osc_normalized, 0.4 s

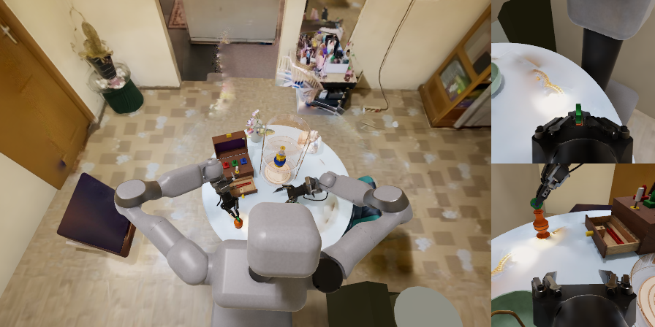R 398 -95 55, -13 82 -55, 99 15 -1, 73. L 265 94 105, -53 -40 -75, -60 80 -1, 9. Camera -93 43 1331, 48 2 -88, 5 -100 0

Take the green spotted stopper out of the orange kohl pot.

[0.000, 0.000, 0.000, 0.000, 0.000, 0.000, -0.70, 0.061, 0.020, 0.201, 0.002, -0.004, 0.194, 1.00]
